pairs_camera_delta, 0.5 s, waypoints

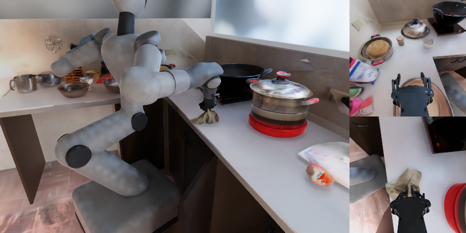R 168 -35 1114, 7 49 87, 96 -28 8, 10. L -318 -396 1597, 76 43 50, 32 42 -85, 70. Camera 501, 0 -91 -42

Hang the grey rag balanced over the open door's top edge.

R: position x=-17 y=-60 z=-51 rotation rx=-0.3 ry=-3.2 rz=+7.6 grip=-10
